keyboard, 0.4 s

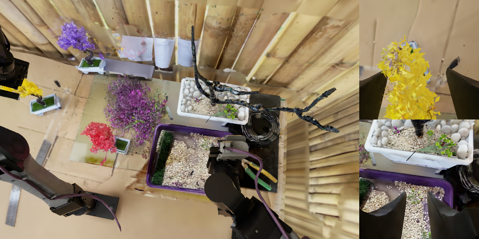R 110 573 88, 0 39 92, 100 0 0, 29. L -563 611 299, -62 79 1, 5 3 100, 83. Camera 763, -1 96 28, 100 1 0

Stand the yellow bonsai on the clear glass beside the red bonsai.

L> r1 x1
